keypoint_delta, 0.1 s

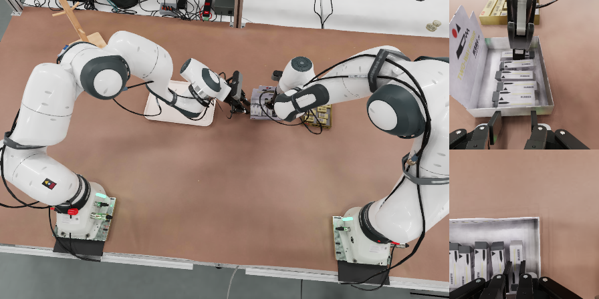R 249 1066 664, -1 99 10, 100 2 -9, 14. L 121 1064 678, 71 70 -8, -11 -1 -99, 40. Camera 1085, 2 91 41, 100 -2 0

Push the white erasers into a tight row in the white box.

R493500497487500501516500497 L503500498501500506499500497
